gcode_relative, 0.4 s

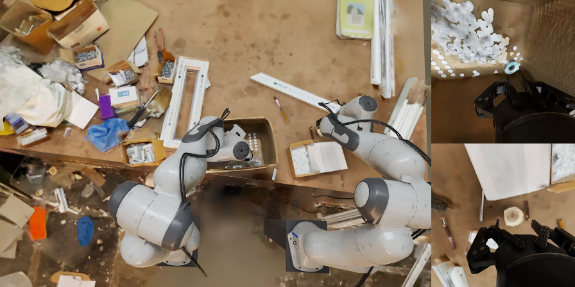R 530 -408 70, 0 0 -100, 9 100 0, 87. L 445 149 91, 32 29 -90, -17 95 25, 34. Camera 174 135 1285, 20 1 -98, 4 -100 0

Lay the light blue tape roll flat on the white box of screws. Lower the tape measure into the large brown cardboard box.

T1 G91 G1 X0.0 Y0.0 Z0.0 A0.1 B0.0 C0.3 S87.6
T2 G91 G1 X-0.1 Y0.4 Z-9.5 A0.0 B-0.2 C0.0 S35.1
